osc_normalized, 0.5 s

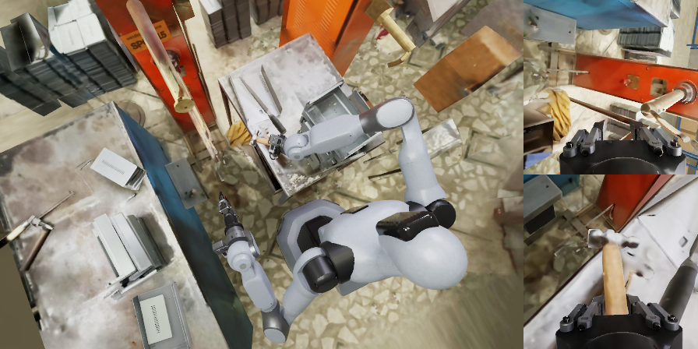R 529 99 19, 42 10 -90, 70 -67 25, 31. L 375 407 175, 81 -3 -59, 59 13 80, 36. Camera 215 306 1267, 16 -7 -99, -43 -90 0

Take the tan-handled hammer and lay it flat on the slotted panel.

[0.000, 0.000, 0.000, 0.000, 0.000, 0.000, 1.00, 0.088, -0.344, 0.122, 0.069, -0.048, -0.251, 0.04]
